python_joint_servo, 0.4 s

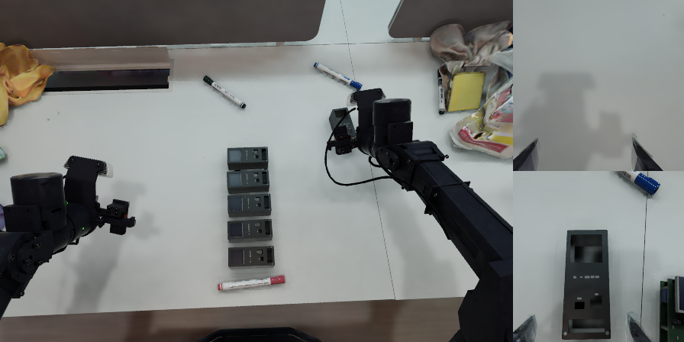R joints 7 113 82 -17 -1 -1, 523 -241 80, 64 9 -77, 14 -99 0, 57. L joints -2 77 59 -37 5 9, 351 272 135, 54 -13 -83, -22 -98 1, 60. Camera 158 -3 756, 38 -2 -93, -3 -100 1
right.servo_j([0.124, 1.972, 1.436, -0.292, -0.022, -0.025])
right.gripper.move(0.057)
left.servo_j([-0.039, 1.344, 1.035, -0.646, 0.092, 0.156])
left.gripper.move(0.060)

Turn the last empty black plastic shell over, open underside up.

right.servo_j([0.124, 1.972, 1.436, -0.291, -0.021, -0.025])
right.gripper.move(0.058)
left.servo_j([0.011, 1.250, 0.977, -0.640, -0.012, 0.010])
left.gripper.move(0.061)
